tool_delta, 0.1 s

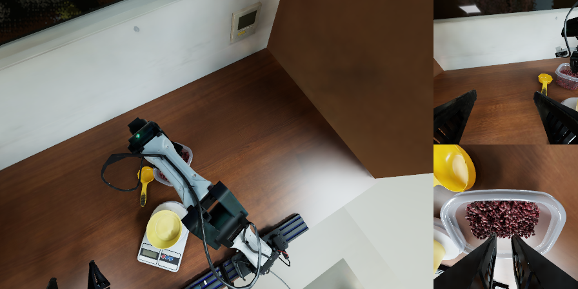R -160 637 128, 3 100 -3, 42 2 91, 21. L -384 543 -197, -41 11 91, 91 9 40, 96. Camera 718, 0 95 30, 100 0 0

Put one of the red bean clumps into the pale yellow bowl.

R492505513499503498499 L500500500
